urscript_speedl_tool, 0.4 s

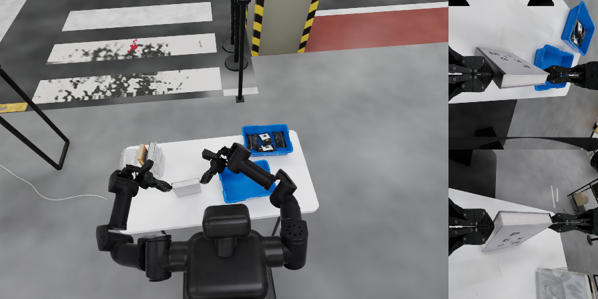R -144 1264 616, -59 75 -30, -17 25 95, 0. L -329 1259 573, 70 71 -2, 22 -25 -94, 0. Camera 1443, -2 84 55, 100 2 0

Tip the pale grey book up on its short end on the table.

speedl(in_tool([0.004, 0.033, -0.007, 0.13, 0.03, 0.12]), a=5) # right
rq_move(255) # right
speedl(in_tool([0.006, -0.032, -0.006, -0.12, 0.05, -0.12]), a=5) # left
rq_move(255) # left
